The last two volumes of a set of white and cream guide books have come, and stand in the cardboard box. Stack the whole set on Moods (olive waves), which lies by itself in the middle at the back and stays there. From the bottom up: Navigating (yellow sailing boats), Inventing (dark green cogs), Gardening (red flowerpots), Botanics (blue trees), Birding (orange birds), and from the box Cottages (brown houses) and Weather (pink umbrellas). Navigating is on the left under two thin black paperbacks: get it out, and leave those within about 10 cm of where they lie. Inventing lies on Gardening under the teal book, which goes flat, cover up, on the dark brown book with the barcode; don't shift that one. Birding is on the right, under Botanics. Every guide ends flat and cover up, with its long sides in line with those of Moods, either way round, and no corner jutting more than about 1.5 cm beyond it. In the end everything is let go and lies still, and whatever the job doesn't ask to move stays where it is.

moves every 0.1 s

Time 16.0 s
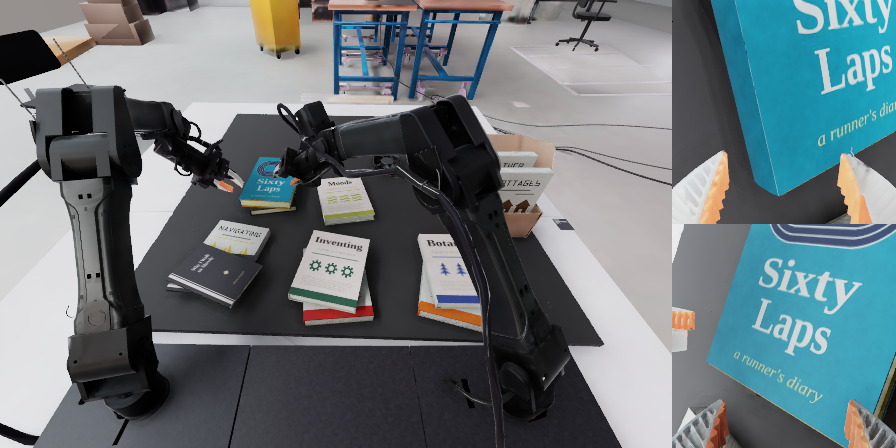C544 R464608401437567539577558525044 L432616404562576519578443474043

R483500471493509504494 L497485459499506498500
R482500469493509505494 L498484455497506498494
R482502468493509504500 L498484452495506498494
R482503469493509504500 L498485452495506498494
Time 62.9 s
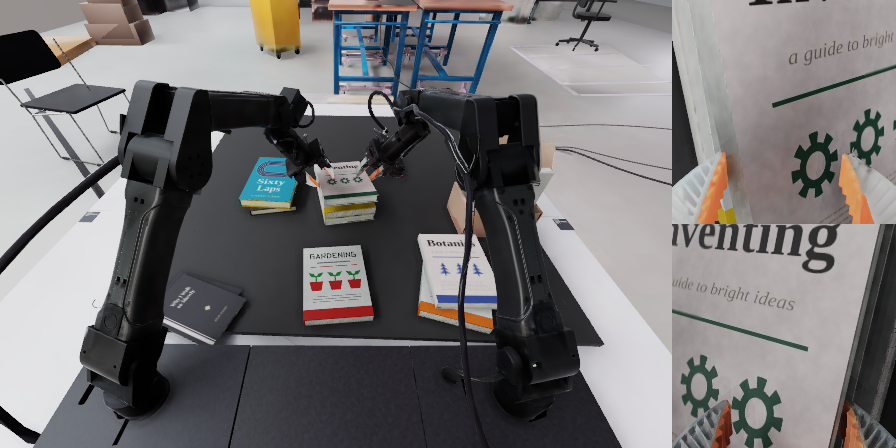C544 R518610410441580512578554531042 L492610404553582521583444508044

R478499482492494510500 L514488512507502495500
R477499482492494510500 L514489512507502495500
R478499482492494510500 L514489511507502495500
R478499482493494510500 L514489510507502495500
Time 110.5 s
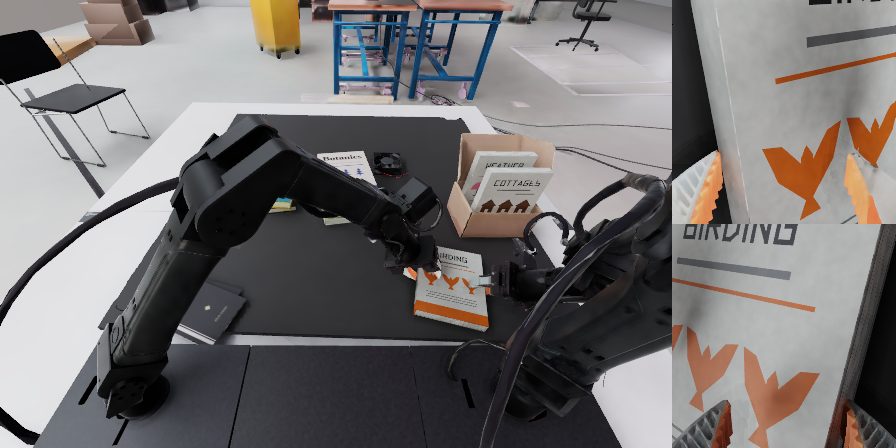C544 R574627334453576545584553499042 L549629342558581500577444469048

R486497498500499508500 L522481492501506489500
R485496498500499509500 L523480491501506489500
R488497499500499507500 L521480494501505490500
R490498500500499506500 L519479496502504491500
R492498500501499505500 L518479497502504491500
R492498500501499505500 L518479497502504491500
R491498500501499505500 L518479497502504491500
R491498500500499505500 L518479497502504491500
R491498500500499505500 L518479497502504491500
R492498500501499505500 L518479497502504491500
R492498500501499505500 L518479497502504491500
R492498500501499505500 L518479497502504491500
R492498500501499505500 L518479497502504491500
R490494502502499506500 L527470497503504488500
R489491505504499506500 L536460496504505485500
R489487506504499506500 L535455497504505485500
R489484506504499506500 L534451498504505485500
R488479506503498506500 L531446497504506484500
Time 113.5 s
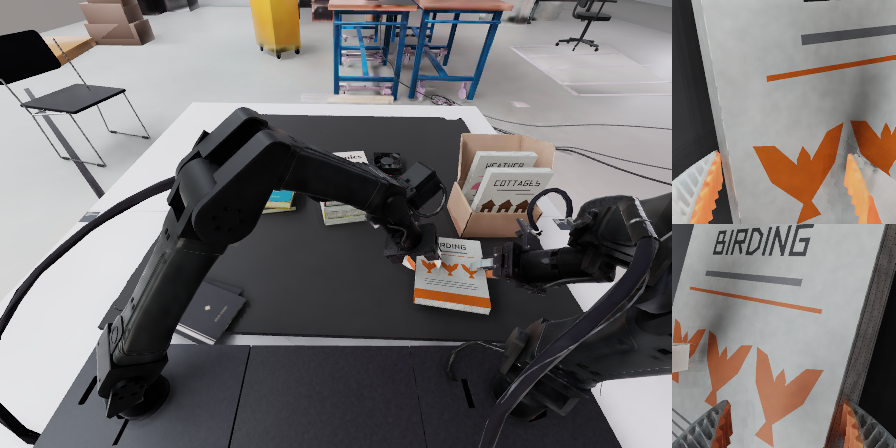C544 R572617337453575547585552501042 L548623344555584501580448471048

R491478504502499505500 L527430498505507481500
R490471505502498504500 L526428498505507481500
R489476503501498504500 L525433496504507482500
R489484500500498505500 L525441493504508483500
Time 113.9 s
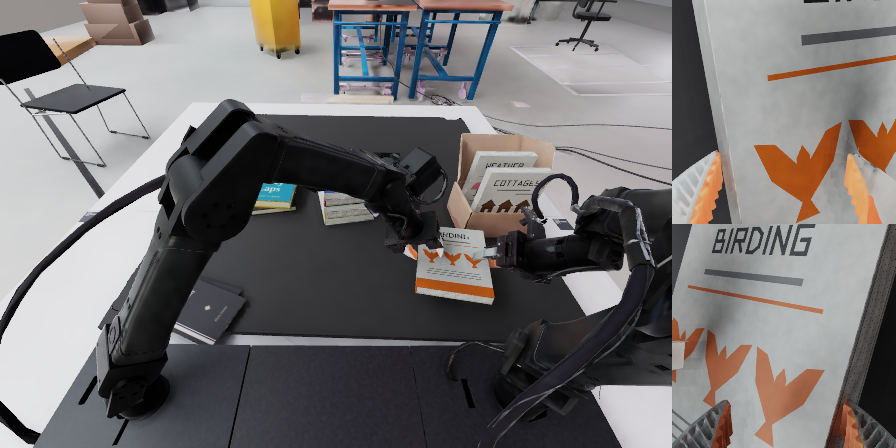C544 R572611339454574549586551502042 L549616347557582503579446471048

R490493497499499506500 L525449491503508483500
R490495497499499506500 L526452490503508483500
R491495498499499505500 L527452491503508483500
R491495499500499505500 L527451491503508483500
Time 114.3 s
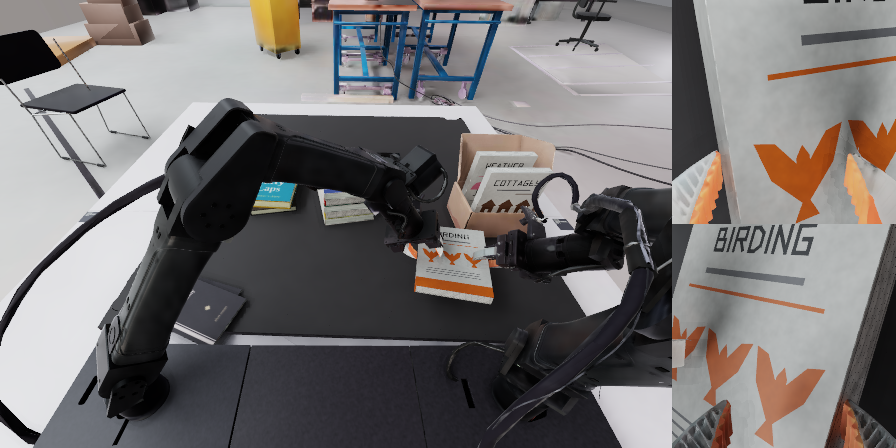C544 R572611339454574549585552502042 L548616347556583502579447470048

R491495499500499505500 L527451491503508483500
R492495499500498505500 L527451491503508483500
R492495499500498505500 L527452491503508483500
R489494497498500505500 L525445487502511481500
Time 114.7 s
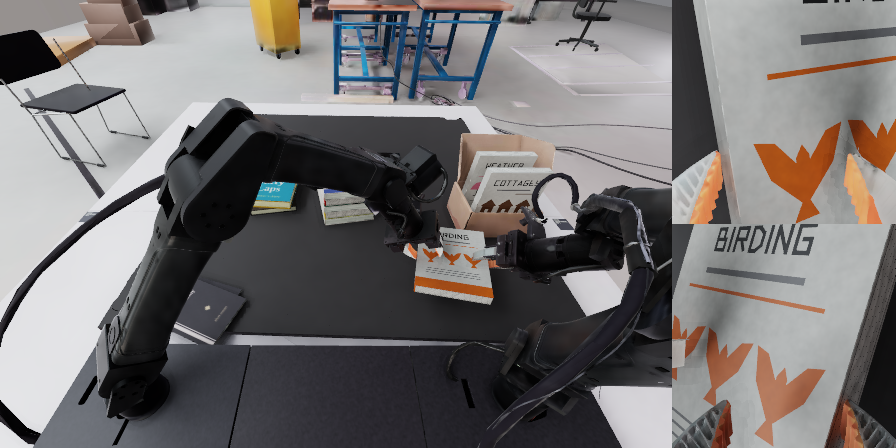C544 R572611339454574548585553501042 L548616346556583502579447470048

R487493495496501506500 L522438483500514480500
R486482499497499505500 L519428487501511481500
R488483500497499505500 L521429488502510481500
R490474505499497504500 L521424493503507481500
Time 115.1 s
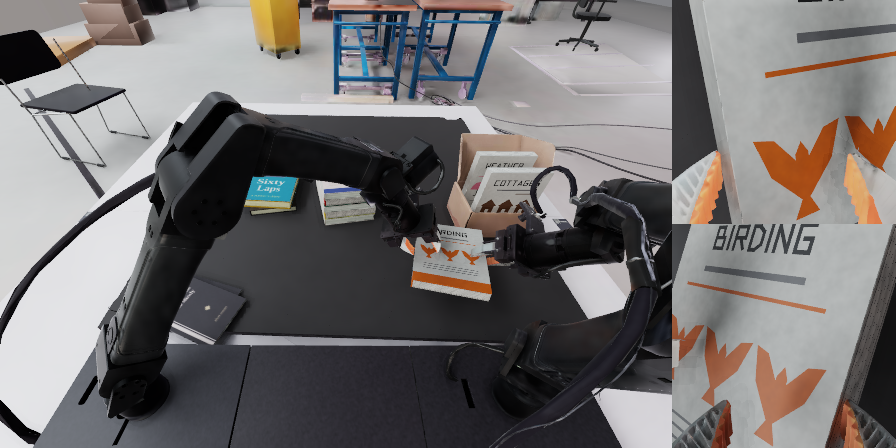C544 R570607339453575547584554499042 L546611347556583500579447469048

R491481503499498504500 L524432492503507481500
R486477506498496504500 L521430495503505482500
R482475509497494505500 L518426498503504482500
R484479508497495505500 L519431497503504482500
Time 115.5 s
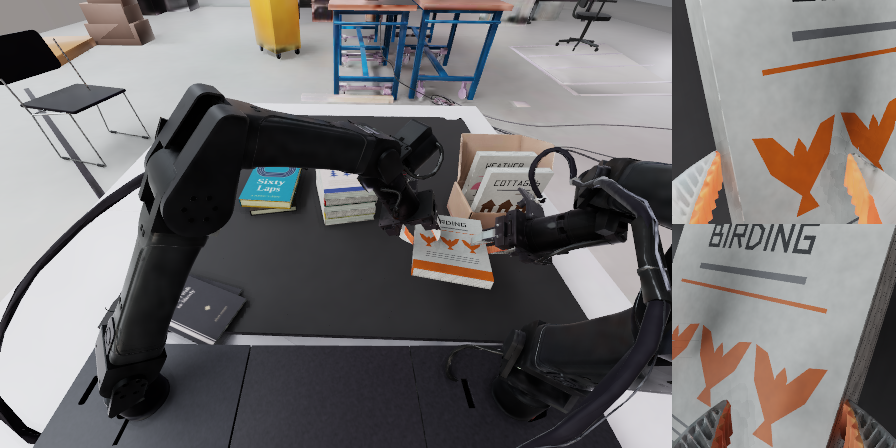C544 R569601342452576544585553502042 L544605349557582502579446470048

R481479514498495506500 L516430501504504482500
R478482517498494506500 L512433502504503482500
R474480527501493505500 L507436507503503482500
R473478535504493504500 L507437510504503481500
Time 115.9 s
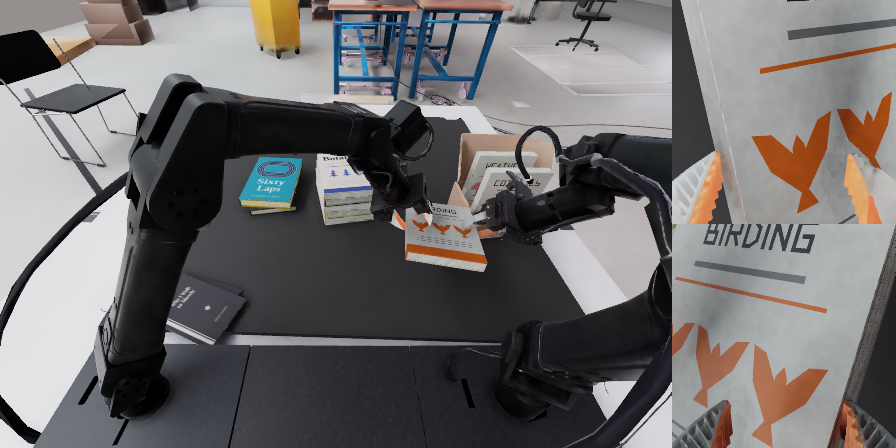C544 R564597348449576540584554505042 L539599353556583504581446475048

R479483528505495503500 L513441505504505481500
R478485530505495503500 L513445505504506481500
R476486532505495503500 L512448506503507481500
R470486538505493503500 L507448512504506481500
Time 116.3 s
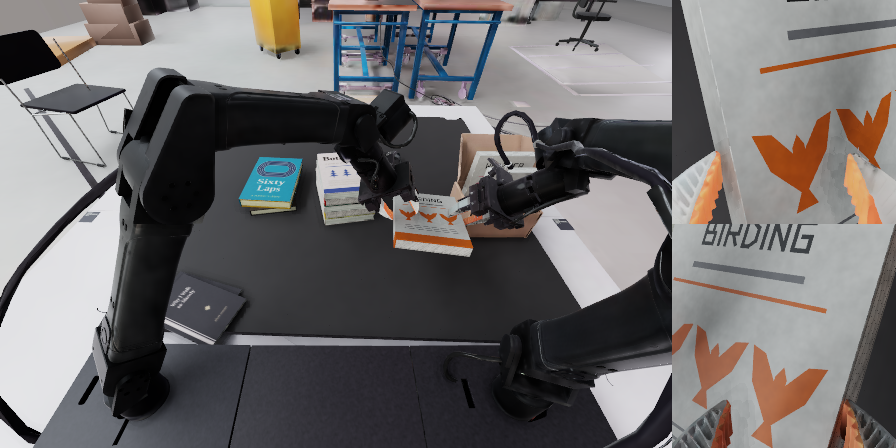C544 R558596355447577537584554508042 L533597359555583506582447479048

R468484542507492503500 L506445515505505480500
R467483543508492503500 L506445516506504480500
R467482542508492503500 L507446516506504481500
R466483542508493503500 L507450517506505482500
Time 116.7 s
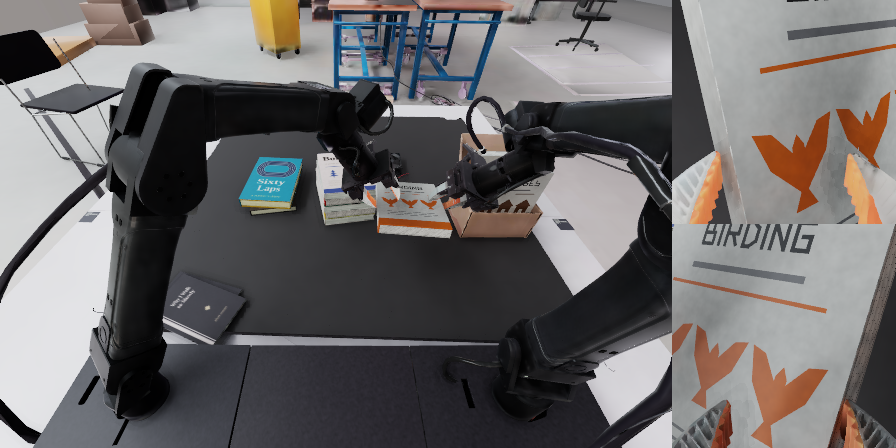C544 R551594365445577533583554514042 L525596368555583510583446485048

R465483542507492503500 L507453517505505482500
R464484541507492503500 L507460518504505483500
R463484540507492503500 L508468519503505485500
R463485536506492503500 L508471519503505486500
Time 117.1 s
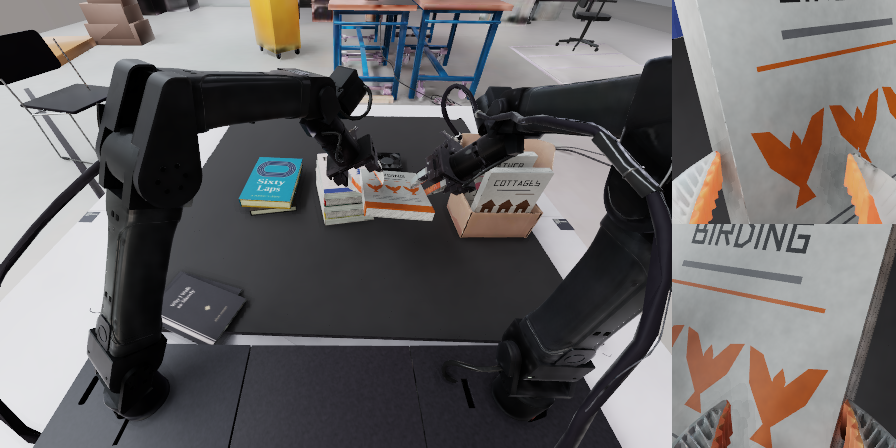C544 R543594375444577530583553517042 L518592377556582514583445489048

R463486534504491503500 L508476519503504486500
R461485534504490504500 L506481519502504487500
R460485533504490504500 L506483519501504488500
R459484533505490504500 L505483520501504489500
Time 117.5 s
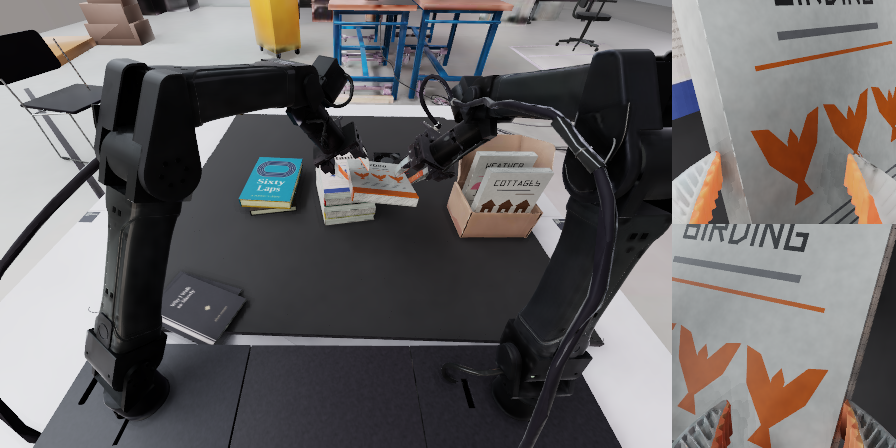C544 R536593385443578526582553521042 L511590386556581518583444494048

R458483532505490504500 L505483519502504489500
R457484532505490504500 L504483519502504489500
R456484531505489504500 L503484519502504489500
R456486530505489505500 L504486519501504489500
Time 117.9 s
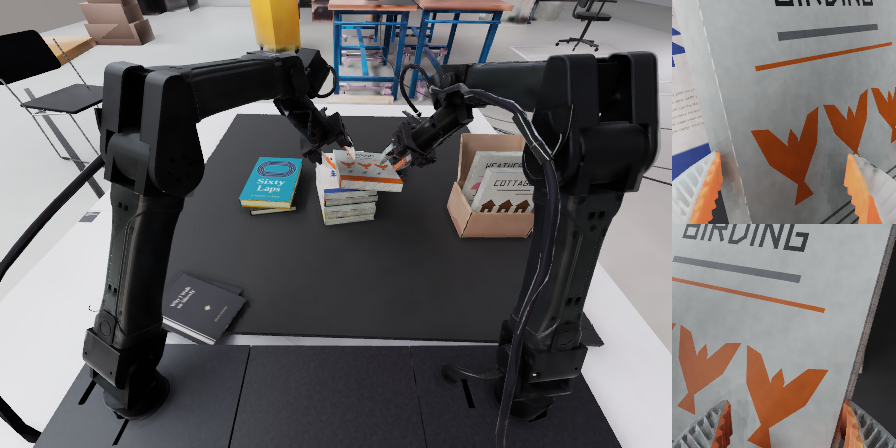C544 R529592395442578524581553525042 L504589393555581522583444498048

R457487527505489505500 L505488517501504490500
R463488518505490505500 L511489510501505490500
R466491514504490505500 L514492507501506490500
R468492512504491505500 L516493505501506490500
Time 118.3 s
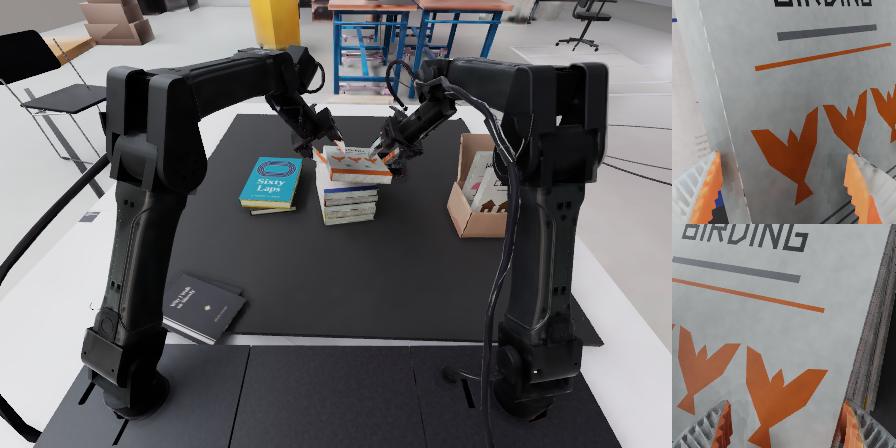C544 R523592403441578521580553528042 L498589400554581524583444501048

R467492514505491506500 L516493507501506490500
R467492512506490506500 L516494507501506490500
R469491509506491506500 L518493504501507490500
R471490507507491506500 L520492503502507490500
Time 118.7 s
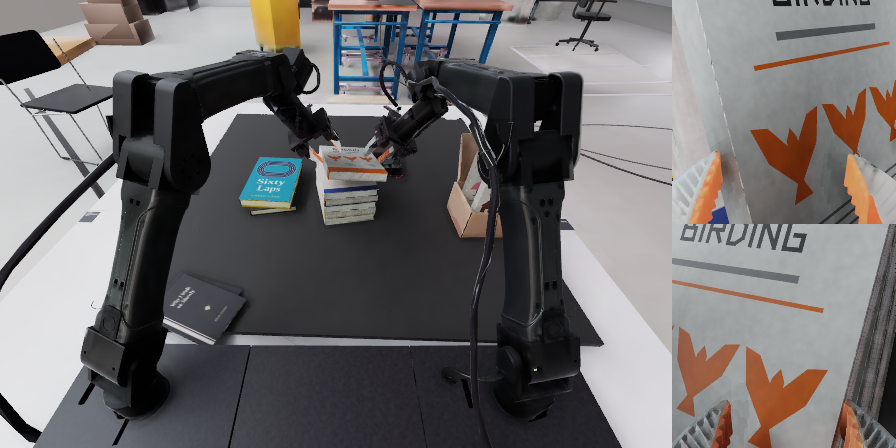C544 R521594406441579519580553529042 L496590403553581524583444503048

R472490506507492506500 L521492502503508490500
R471491508507492506500 L522493503503508490500
R471493510508492506500 L522494505504508490500
R471493509508492506500 L522493505504507490500
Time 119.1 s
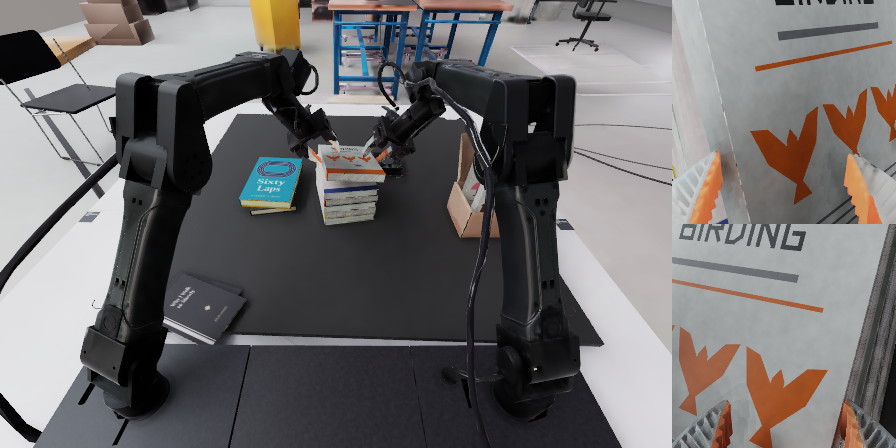C544 R520595408441578519580553529042 L495592405554581524583444503048

R472492507508492506500 L523492502503507490500
R473489507508492506500 L524489501504507490500
R474488507508492506500 L524488501504507489500
R474488506508492506500 L524488501504507489500
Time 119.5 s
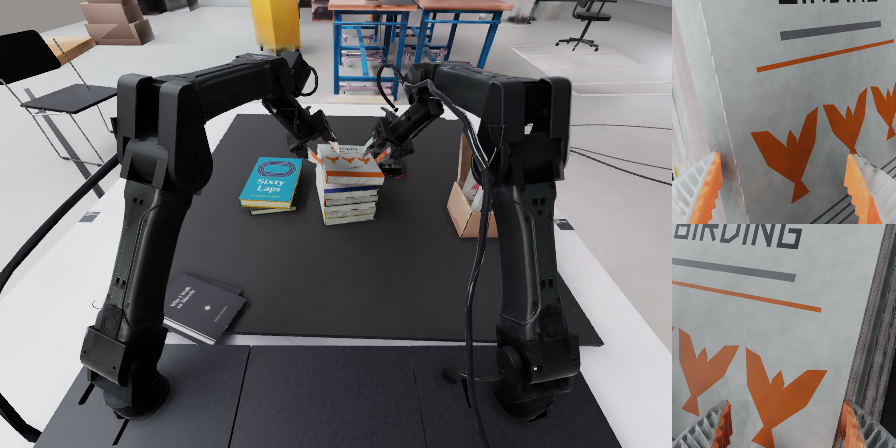C544 R520595408441578519580553529042 L495592405553581524583444503048

R474488504508492506500 L524488501504507490500
R474488504508492506500 L525488500504508490500
R474488504508492506500 L525488500504508490500
R474488504508492506500 L525488500504507490500
R475486507511495506500 L519498502501509491500
R476485510515497505500 L513508504499510492500
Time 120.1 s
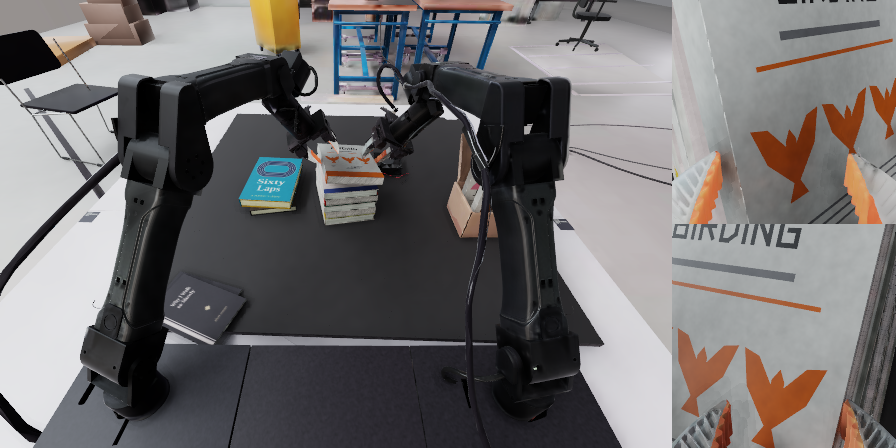C544 R520597409441578520580553530042 L495593406554581524583444502048

R474492514514497505500 L513510508500510492500
R473491518514496505500 L514510508501509491500
R473489521513496505500 L516505507503508491500
R474493522512496505500 L519501507504507491500
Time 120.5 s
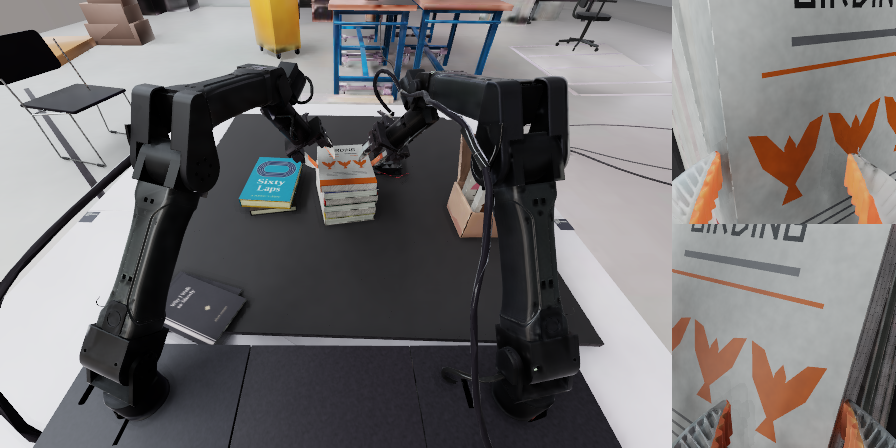C544 R518598410440577523579553531042 L492598409554581522583444501048

R480499520510497503500 L518502504503506492500
R483504516507497501500 L516508501500506494500
R492507515506499499500 L508513499498503497500
R500510516506501496500 L500518499496501500500
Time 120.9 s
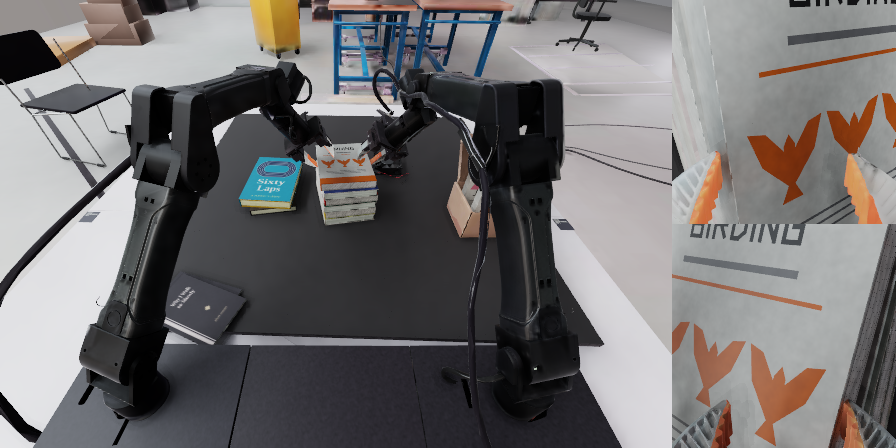C544 R518599412440576524579552532042 L492598410555580523582443500048

R510511517505503495500 L490520498495500502500
R519512520505504493500 L481522498495498504500
R519512519505504493500 L482522498495498504500
R522496511502502497500 L481502494496500503500
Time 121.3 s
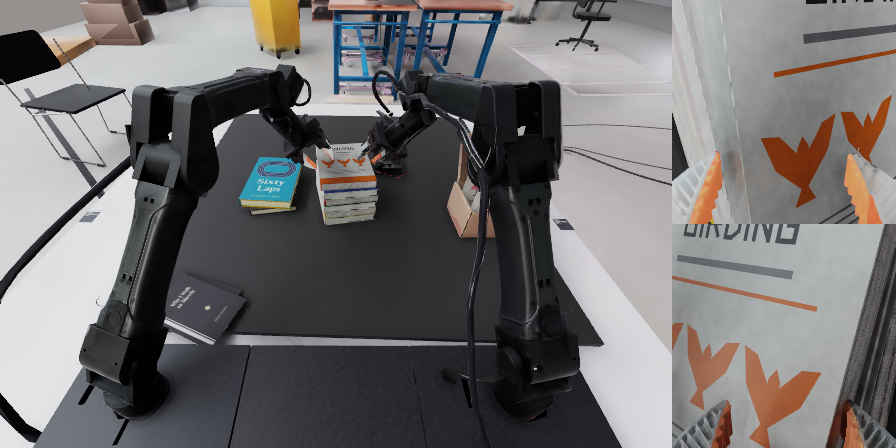C544 R518600412440577523579552531042 L491600410554581523583444501048

R524479501499500500500 L479478492499502501500
R523479502 L482478492
R519489504 L486482492
R513503503500500497500 L490489491
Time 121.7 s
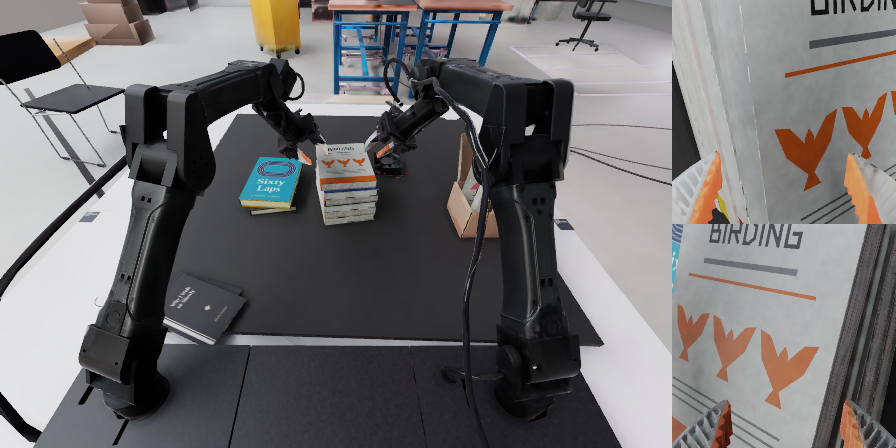C544 R522593411437575521577556530042 L488597411555581523583444500048

R511506506501501496500 L492491491
R510504509503501496500 L492490492
R510505511504501496500 L493490494
R508506510504501496500 L494492497
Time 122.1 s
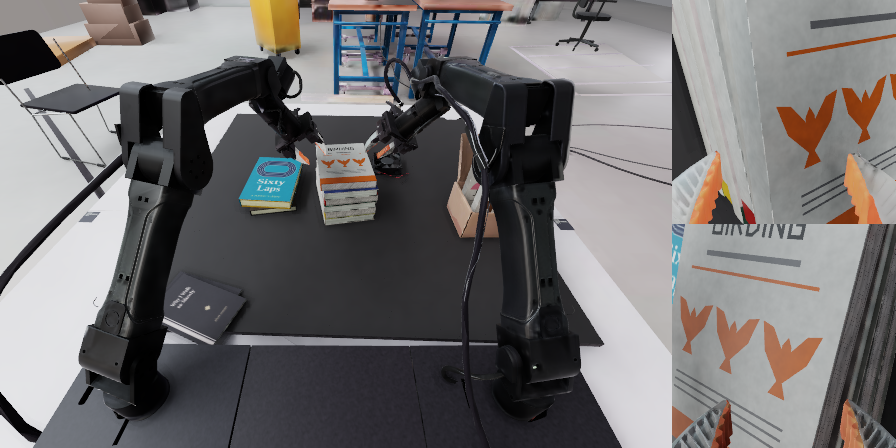C544 R522593411437575520577556530042 L487595409554581521583444500048

R507506509503501496500 L497496499
R507504508503501497500 L499502499
R505501507502501498500 L501504500
R504499504 L501504500
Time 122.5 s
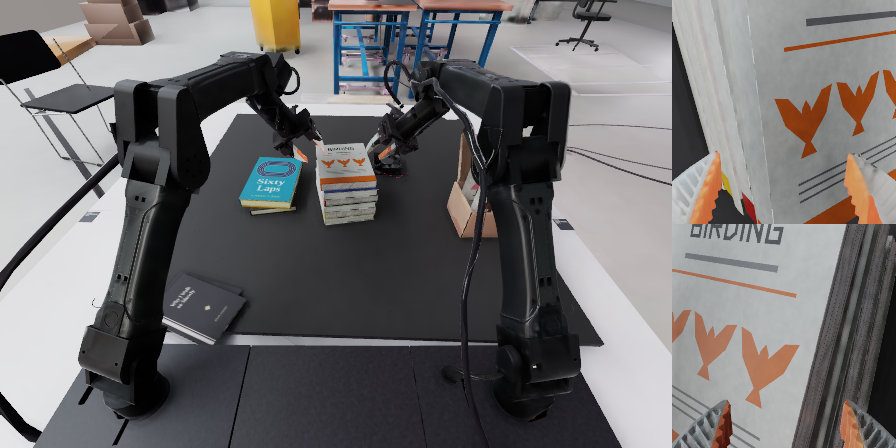C544 R523594412440577522579553531042 L486593408554581521583444500048

R502499503 L501504500
L501504500
L501504501
L501504501
L501504501
L501503501
L500503501
L500503501
L500503501
L501503501
L500503501
L500503501
L500503501
L500503500
R502485499501502500500 L498494500502499499500
R506470499502504500500 L495485499505499498500
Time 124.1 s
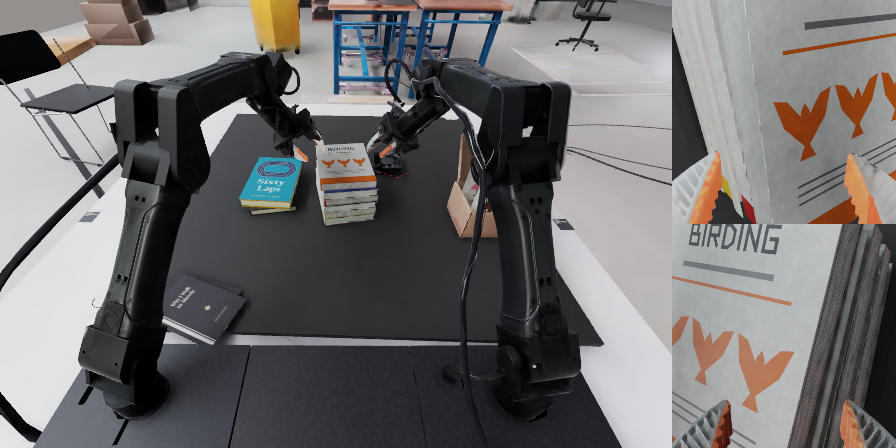C544 R524593413440577523579552531042 L486594409554581522583444499048

R515464493498511498500 L491483494504500499500
R524463487493517497500 L487476490504500499500
R532471480489522496504 L485469489506500498500
R536472477488525495500 L484469487506500498500
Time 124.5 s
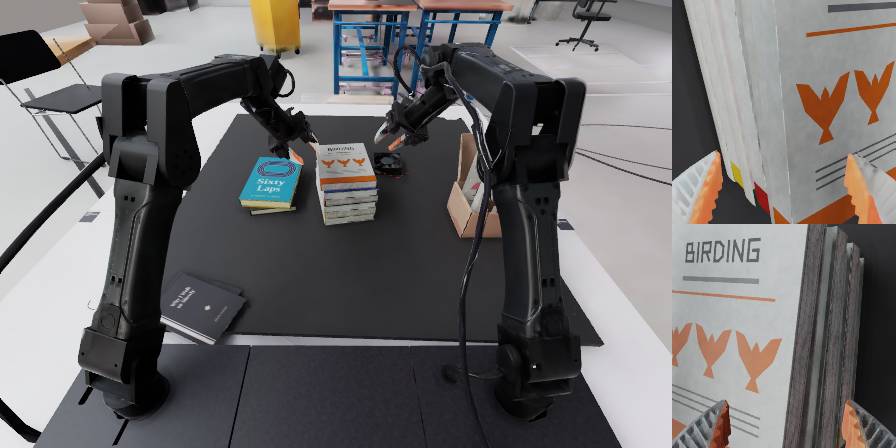C544 R530587412445579527584552517045 L483593406554581522583444500048

R538475476489526495500 L485473486505501498500
R538481476488527494500 L486476487505501499500
R539487477488527494500 L486479486504501499500
R539489477488528494500 L486480485503501499500
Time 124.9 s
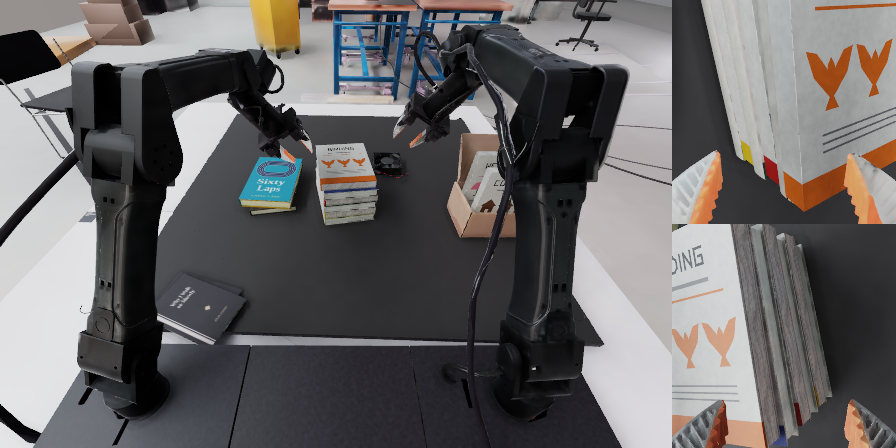C544 R541583408456584531587548491046 L479590403554581523583444500048

R539490476488528495500 L485479484503501499500
R539487476489528495500 L485479483503501499500
R539486476490528495505 L485480481
R539486475491528495505 L485480481
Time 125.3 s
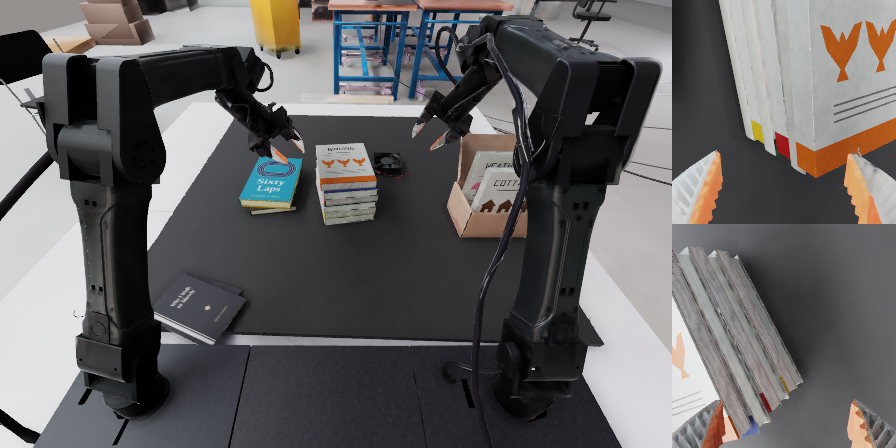C544 R552581404468589532583543464049 L474588398554581523583444500048

R539488474491528495500 L485481480502501500500
R538487473491529494500 L484482480
R539487474492529494500 L484484479501501500500
R539488473492529494500 L484486477
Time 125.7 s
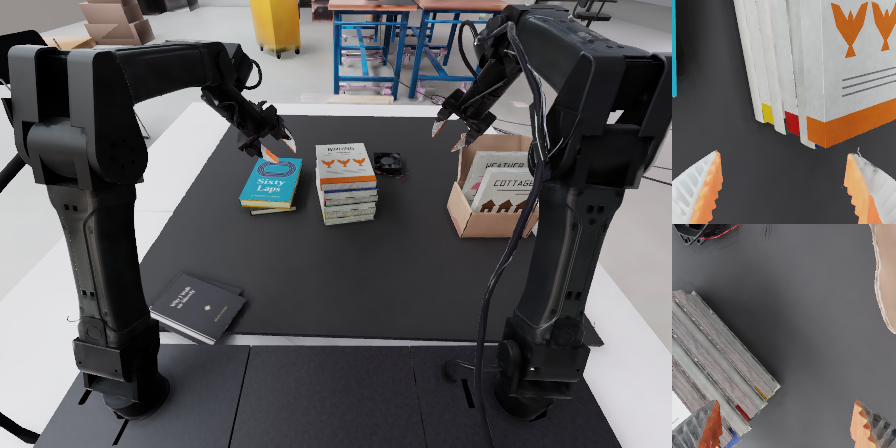C544 R563579400479592532572537441050 L470585395554581524583444500048

R539488472492529494500 L485489481501502499500
R540488472492529494500 L487492485503502499500
R539488472493529494505 L491492489503502499500
R539486472494529494505 L496492492503501499500
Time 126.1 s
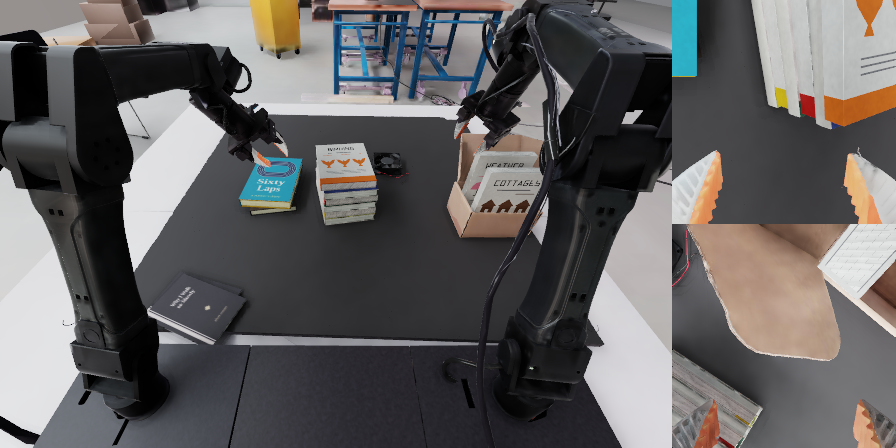C544 R574579395491595528555529422054 L466586391554581523583444500048

R539481473496530493500 L499489495504501499500
R540476475498530493500 L499488495504501499500
R540476475498530492500 L499487495503501499500
R540478474498530492500 L499487495503501499500
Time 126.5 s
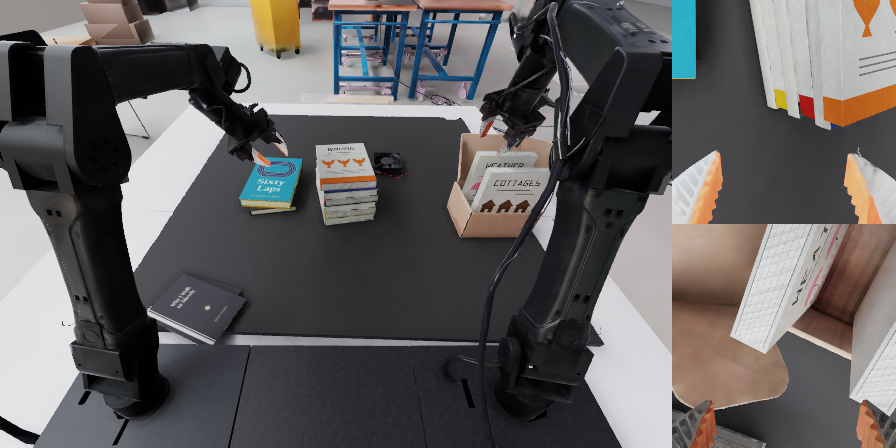C544 R586576391503596526533524409055 L466585391555580524583444499048

R538487472496529492500 L499491494
R534493472495526493500 L499497495500501500500
R528495475496522493500 L499503497
R521499478496516494505 L499507499497500501500
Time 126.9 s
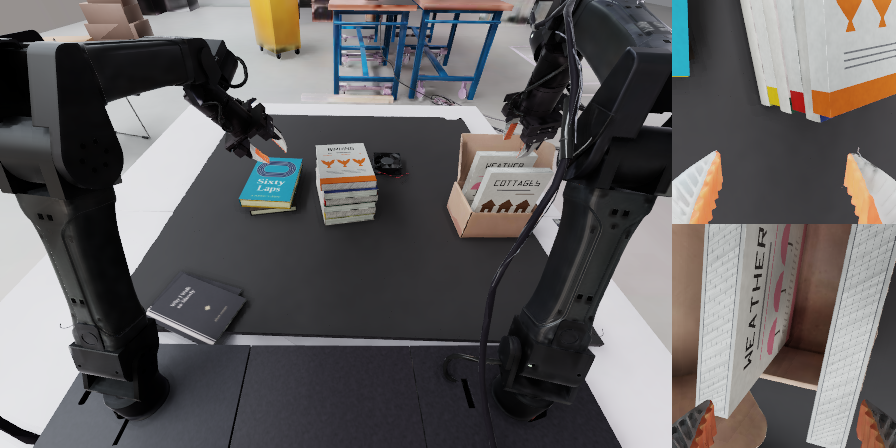C544 R595576387511597522514520403055 L466583390555579525582443497048

R515504480497512495505 L499508498496500501500
R512505482497509495500 L499509498495500501500
R511501486499508495500 L499510498495500501500
R511496490501506495500 L499510498495500501500
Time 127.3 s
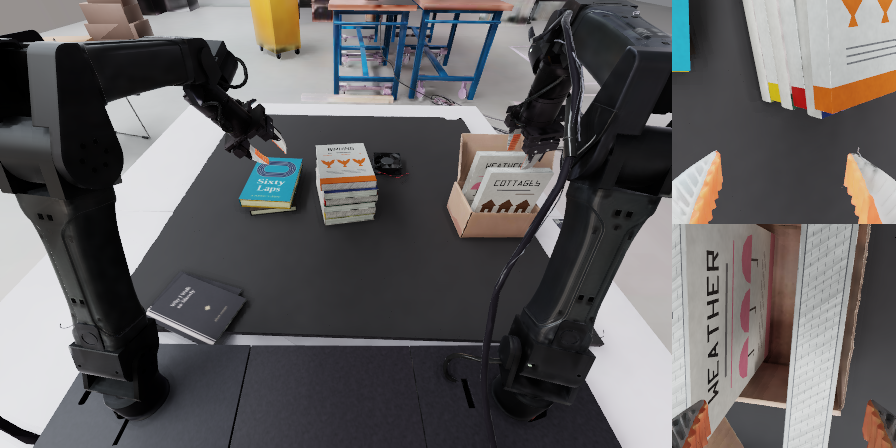C544 R598581384514598516506515401059 L466583389555580524583444497048

R510495490501506495500 L499511499496500501500
R510496489501506495500 L499511499496499501500
R509497489500506495500 L499512500495499501500
R508495489501505496500 L499512500495499501500
